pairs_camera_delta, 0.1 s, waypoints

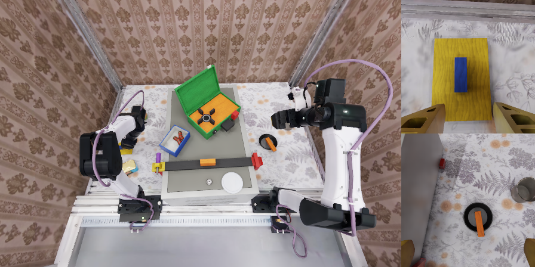R 331 -61 650, -10 -8 99, 98 -20 8, 92. L -387 43 885, -60 40 69, -5 -89 46, 39. Camera 845, -3 -50 -87

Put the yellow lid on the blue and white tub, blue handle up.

R: position x=+0 y=+1 z=+1 rotation rx=-0.6 ry=+0.1 rz=-0.2 | L: position x=-4 y=+5 z=-4 rotation rx=-1.9 ry=-0.8 rz=+0.3 grip=-1
